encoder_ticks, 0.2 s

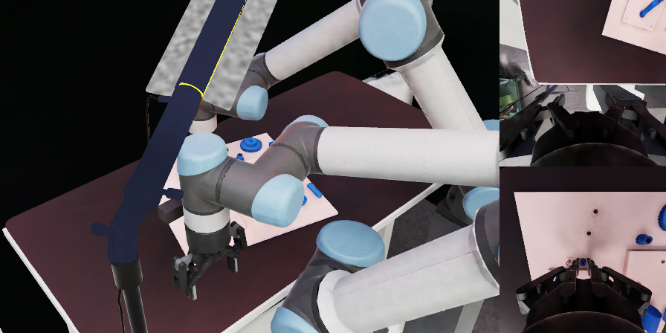R joints -151 -53 91 -129 -90 44, 519 187 32, 0 0 -100, -26 -97 0, 17. L joints -161 -129 146 -106 -91 19, 149 442 151, -1 -1 -100, 0 -100 1, 85. Camera -401 825 925, 60 -52 -61, -66 -76 -1
325,1448,3088,583,1023,2544,17,216,577,3709,843,1018,2263,85

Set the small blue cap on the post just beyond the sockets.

325,1448,3088,583,1023,2544,0,216,577,3709,843,1018,2263,85
